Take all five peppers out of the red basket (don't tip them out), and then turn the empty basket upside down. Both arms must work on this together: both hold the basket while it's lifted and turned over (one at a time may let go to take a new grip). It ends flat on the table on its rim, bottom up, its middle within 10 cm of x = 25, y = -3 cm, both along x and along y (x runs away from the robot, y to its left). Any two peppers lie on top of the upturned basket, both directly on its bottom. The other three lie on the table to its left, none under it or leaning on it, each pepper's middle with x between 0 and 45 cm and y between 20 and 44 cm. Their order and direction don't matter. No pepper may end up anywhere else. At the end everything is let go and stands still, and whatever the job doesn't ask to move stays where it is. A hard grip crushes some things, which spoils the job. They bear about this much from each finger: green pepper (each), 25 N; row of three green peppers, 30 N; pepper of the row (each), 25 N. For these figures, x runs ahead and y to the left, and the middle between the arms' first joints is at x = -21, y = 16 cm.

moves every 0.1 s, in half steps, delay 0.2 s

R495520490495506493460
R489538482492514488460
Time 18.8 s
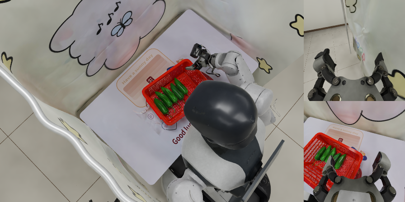C575 R547848403422554532538501592121e636840320 L448815234455527585588499547121e551781164

R478558464488520484460
R473570458483524480466
R467578450480526477478
R464580450480526477490
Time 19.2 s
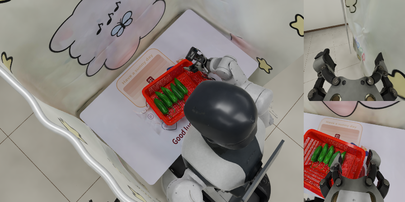C575 R546859400434565537550501587072e632841316 L448815234455527585588499547121e551781164

R467572452482522481500
R472562459485520484500
R477550469488518487500
R477544472488514489500
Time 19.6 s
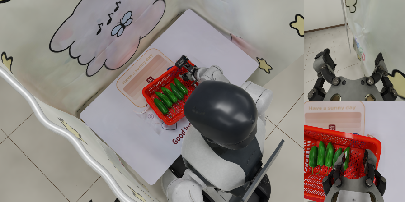C575 R542874392453579539566501575057e623843311 L448815234455527585588499547121e551781164

R482538478491512489500
R483534480492510491500
R488518487496506496500
R493506493
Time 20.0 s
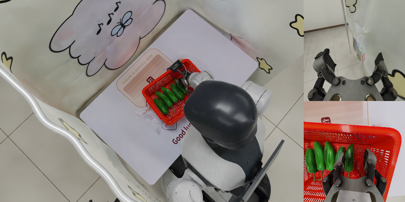C575 R539883387465586538574500568057e617844309 L448815234455527585588499547121e551781164

hold
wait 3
R497516500
R496532502
R499542499
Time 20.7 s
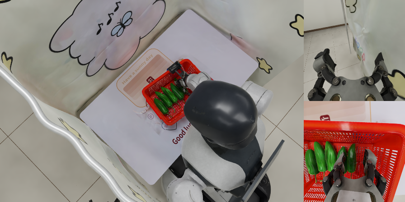C575 R538885386466586538575500566057e615844309 L448815234455527585588499547121e551781164

R503542497
R507540498
R510538501
R510524501499498499495
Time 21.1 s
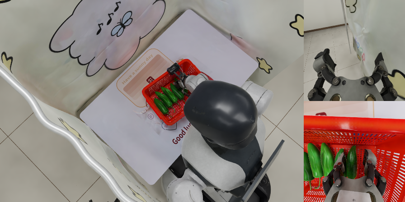C575 R537891386466586538575500566057e615844308 L448815234455527585588499547121e551781164

R507512498499498499495
R504504498499500499492
R503502500499500499492
R503502500499500499492
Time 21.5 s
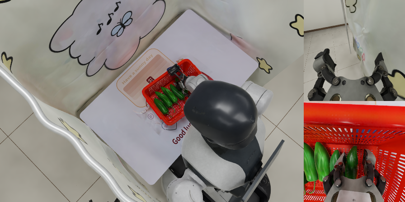C575 R538895386466586537574500567052e616844308 L448815234455527585588499547121e551781164

R501502501500500500492
R501500501500500500492
R501500501500500500492
R500500500500500500492
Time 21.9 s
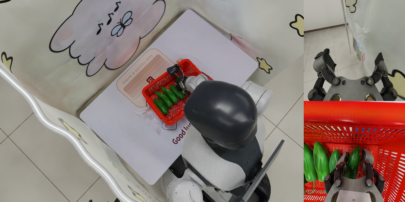C575 R538895386466587537575500567041e616844309 L448815234455527585588499547121e551781164

R500500500500500500492
R500500500500500500492
R500500500500500500492
R500500500500500500495
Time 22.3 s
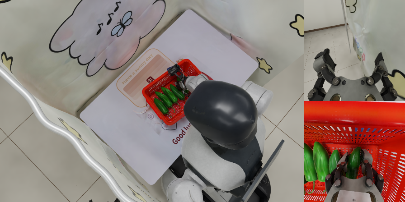C575 R538895386466587537575500567035e616844309 L448815234455527585588499547121e551781164

R500500500500500500506
R501470501
R503438503
R507400519504496504500
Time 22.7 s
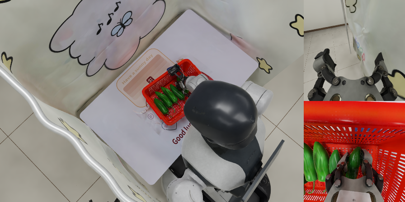C575 R538895386467587536575501567034e616844309 L448815234455527585588499547121e551781164

R512380532506492505500
R523374552507492507500
R526378564509490508500
R535408593507490504500
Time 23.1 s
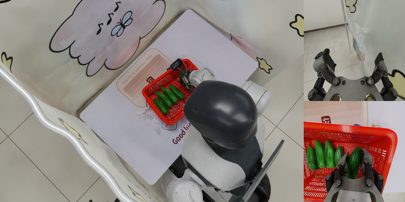C575 R541877389464587535571501570034e617845315 L448815234455527585588499547121e551781164

R541436619507490498500e611454700
R550478643506490490500e569448655
R544506646505494491500
R535536635501494493500
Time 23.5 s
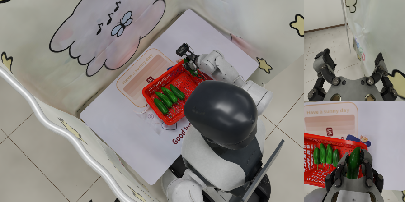C575 R546862405458585532565503575034e629841341 L448815234455527585588499547121e551781164

R527548626498494496500e510460576
R521564618497496497500e507460573
R521576615501494496500
R511584596500494497500
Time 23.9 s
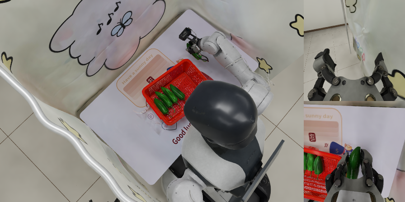C575 R552869431459586530561501579034e631835358 L448815234455527585588499547121e551781164

R506584583499494499500
R503576556
R504566535
R499556513
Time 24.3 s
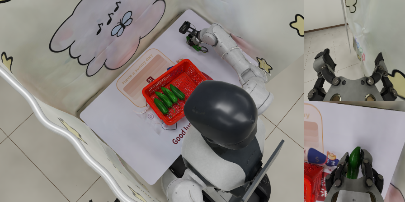C575 R554886449458586528557500582034e626831367 L448815234455527585588499547121e551781164

R497550503
R497528500499498499514
R499510499500498500514
R499500501500500500510
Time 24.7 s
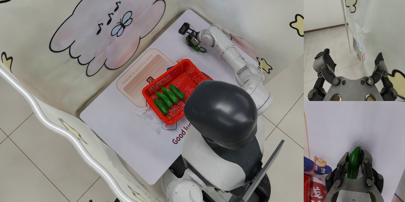C575 R554896452459587528557500582036e622831369 L448815234455527585588499547121e551781164

hold
hold
hold
hold
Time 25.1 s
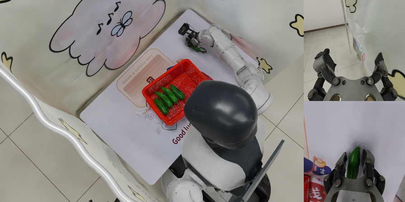C575 R554897452459587528556500583047e622831369 L448815234455527585588499547121e551781164

R498468496
R497436492
R487402467503500503500
R485392436
R478394408503500503500
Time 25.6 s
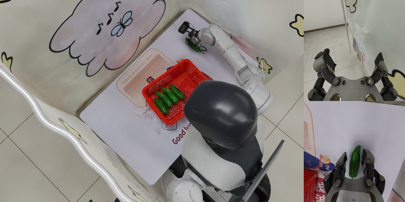C575 R553888450459587528557501582047e624831368 L448815234455527585588499547121e551781164

R474400397504502504500
R465424380503502505508
R461444369503502505508e542496473
R456476360503502505505e542494473
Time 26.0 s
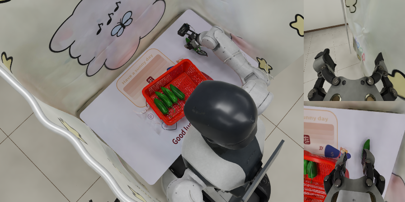C575 R549868433459586530560500580049e631832362 L448815234455527585588499547121e551781164

R456500357504500501500
R455526355501500501500
R450536354500500503500
R459552375497502500500e499512477
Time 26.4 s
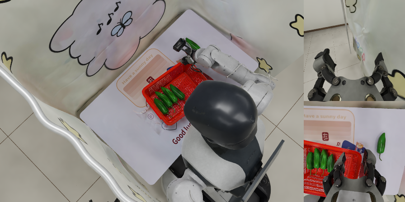C575 R541864408458583535563499578055e636833356 L448815234455527585588499547121e551781164

R464562393493500499500e494508486
R479562428494498495500
R483558444494500495500
R488552460
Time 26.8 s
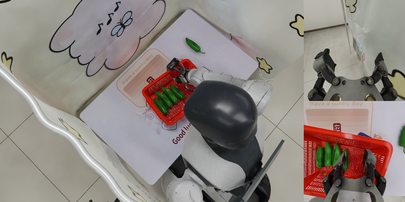C575 R534874385459584535564500576055e635836350 L448815234455527585588499547121e551781164

R489550464496500496500
R496530478e493504499
R498512490
hold
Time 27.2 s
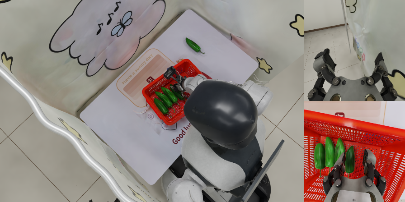C575 R531884378461586533565500576055e633838347 L448815234455527585588499547121e551781164

hold
hold
R497514495500502500500
R495530490499506499500
R497540492
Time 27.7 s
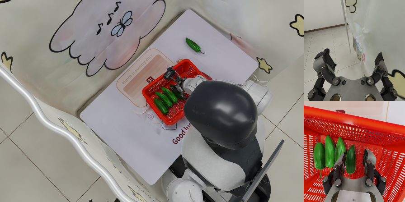C575 R531885377462586533565500576055e633838347 L448815234455527585588499547121e551781164

R498540496
R503538500
R508538499
R508526497499500499495
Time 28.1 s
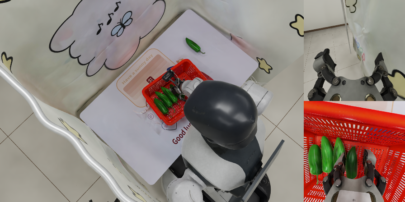C575 R530891377462586534567500574055e631840345 L448815234455527585588499547121e551781164

R505514497499500499495
R503504497500500500492
R501502499500500500492
R501502499499500499492
